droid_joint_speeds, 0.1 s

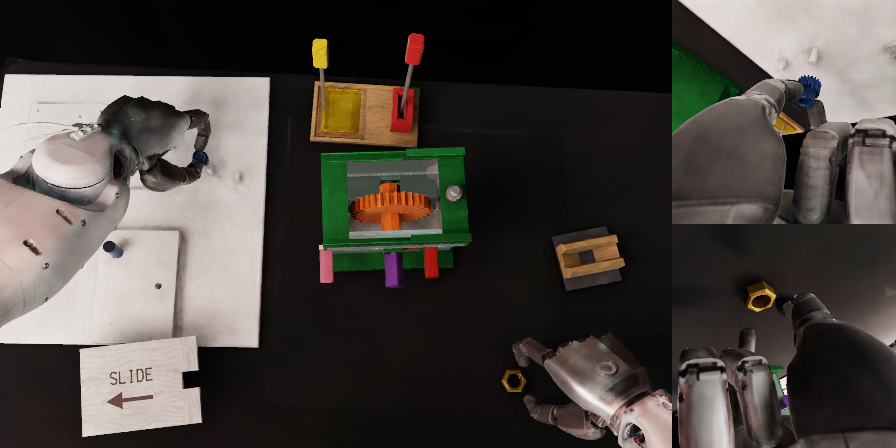R joints 112 -58 -76 123 -98 -36 -27, 269 -192 43, -3 29 -96, -100 -10 0, 35, tips -45 -75 199, -41 -116 198, -20 -78 101, 0 -78 92, 18 -85 81. L joints 103 -41 -47 68 -71 -5 5, 557 228 72, -2 -24 -97, 100 -3 -1, 13, tips -44 87 192, -42 107 192, -20 76 99, 0 77 93, 18 84 83. Camera 248 51 965, 24 0 -97, 0 -100 0

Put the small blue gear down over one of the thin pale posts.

[0.01, 0.01, -0.01, 0.00, 0.01, 0.01, 0.01, 0.59, 0.000, 0.000, 0.000, 0.000, 0.000, 0.000, 0.000, 0.000, 0.000, 0.000, 0.000, 0.000, 0.000, 0.000, 0.000, -0.20, 0.10, 0.01, -0.19, 0.02, -0.12, 0.05, 0.95, 0.000, 0.000, 0.000, 0.000, 0.000, 0.000, 0.000, 0.000, 0.000, 0.000, 0.000, 0.000, 0.000, 0.000, 0.000]
